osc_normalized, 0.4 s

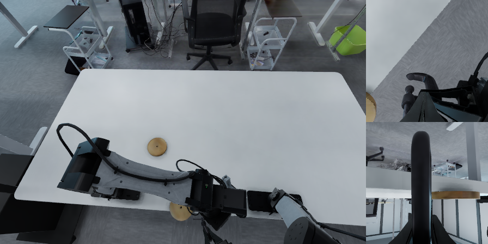R -116 -57 38, 72 40 -57, -49 87 -1, 13. L -64 -74 94, -22 -24 -95, -65 -69 32, 0. Camera -81 1 723, 50 8 -86, 8 -100 -4

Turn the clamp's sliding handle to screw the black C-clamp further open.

[-0.005, -0.004, -0.005, -0.008, 0.010, -0.001, 1.00, -0.130, 0.301, 0.010, 0.003, 0.002, 0.008, 1.00]
